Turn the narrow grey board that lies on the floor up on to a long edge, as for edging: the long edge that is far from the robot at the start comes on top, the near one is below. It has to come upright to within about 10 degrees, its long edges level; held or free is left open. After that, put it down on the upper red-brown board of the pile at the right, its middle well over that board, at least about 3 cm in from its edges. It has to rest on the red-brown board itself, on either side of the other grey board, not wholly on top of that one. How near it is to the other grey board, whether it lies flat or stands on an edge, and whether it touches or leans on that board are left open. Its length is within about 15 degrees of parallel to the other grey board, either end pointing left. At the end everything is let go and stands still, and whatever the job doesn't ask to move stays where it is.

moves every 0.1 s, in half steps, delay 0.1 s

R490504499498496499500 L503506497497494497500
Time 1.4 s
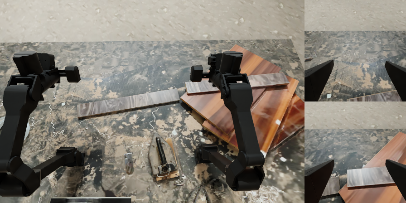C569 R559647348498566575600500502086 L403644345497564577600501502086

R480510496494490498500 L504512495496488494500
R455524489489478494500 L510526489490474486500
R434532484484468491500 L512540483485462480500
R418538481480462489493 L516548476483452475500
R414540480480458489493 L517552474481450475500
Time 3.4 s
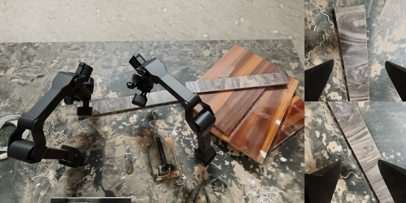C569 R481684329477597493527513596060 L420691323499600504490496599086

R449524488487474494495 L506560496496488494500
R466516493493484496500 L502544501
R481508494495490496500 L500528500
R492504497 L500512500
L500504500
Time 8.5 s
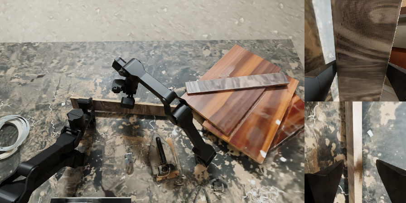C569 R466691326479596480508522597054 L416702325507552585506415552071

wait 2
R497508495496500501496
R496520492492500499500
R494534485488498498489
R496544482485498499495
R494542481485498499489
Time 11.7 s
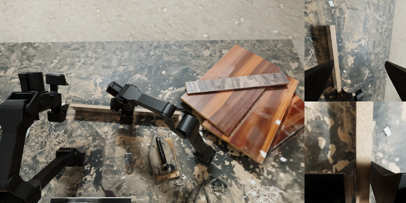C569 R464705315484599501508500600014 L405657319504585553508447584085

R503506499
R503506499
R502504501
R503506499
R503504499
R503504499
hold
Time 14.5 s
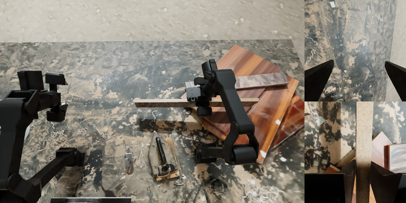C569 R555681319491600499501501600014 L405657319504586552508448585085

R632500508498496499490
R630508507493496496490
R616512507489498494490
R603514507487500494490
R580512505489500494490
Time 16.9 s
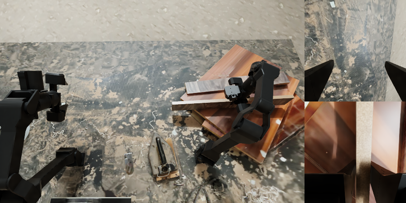C569 R598688321495599486499514599014 L405657319504586552508448585085

R500508500
R501508498
R503510499
R501508498
R500508500
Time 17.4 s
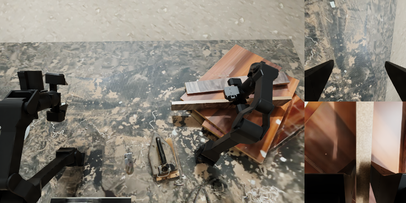C569 R598689321495599486499514599014 L405657319504586552508448585085

R500500500
R500500500
hold
hold
hold
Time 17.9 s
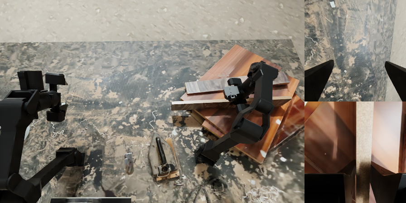C569 R598689321495599486499514599014 L405657319504586552508448585085

R500502500502500501514
hold
R500500500500500500510
R500500500500500500495
hold
hold
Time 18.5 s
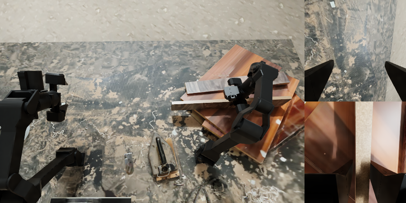C569 R598689321495599487499513599023 L405657319504586552508448585085

R500492500500500500525
R501484503502500501525
R503462505504500499519
R504446508506500500500
R503432509519500500507
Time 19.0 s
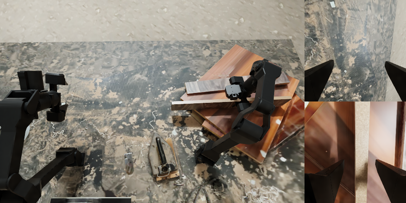C569 R599685322495599488499512599053 L405657319504586552508448585085

R503428511531500502505
R503444509527500501505
R502462507519500500500
R501484504508500501500
R499494502
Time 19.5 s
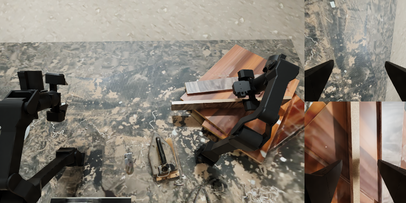C569 R599671324495600506500494600059 L405657319504586552508448585085

hold
hold
hold
hold
hold
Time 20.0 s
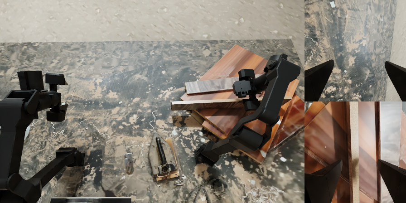C569 R599671324494600507500493600059 L405657319504586552508448585085

hold
hold
hold
hold
hold
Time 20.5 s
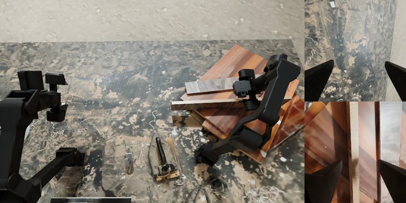C569 R599671324494600507500493600059 L405657319504586552508448585085

hold
hold
hold
hold
hold
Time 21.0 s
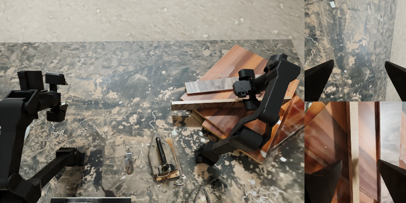C569 R599671324494600507500493600059 L405657319504586552508448585085

done
